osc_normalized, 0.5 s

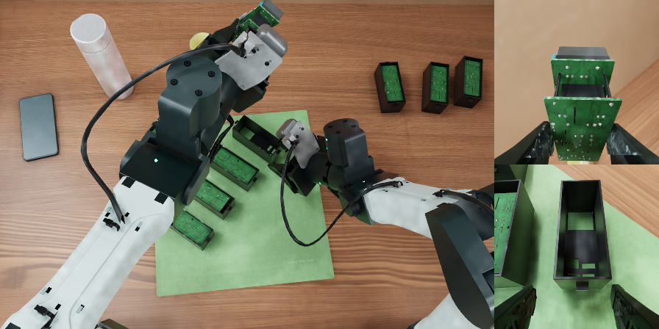R 362 -31 44, 48 61 -63, 78 -63 -3, 57. L 423 41 350, 91 -39 -17, -42 -75 -51, 34. Camera 45 49 863, 35 -1 -94, -2 -100 1

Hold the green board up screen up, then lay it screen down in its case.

[0.068, -0.327, 0.245, 0.003, -0.015, -0.262, -0.23, 0.060, -0.020, -0.217, 0.450, 0.120, -0.059, 0.51]
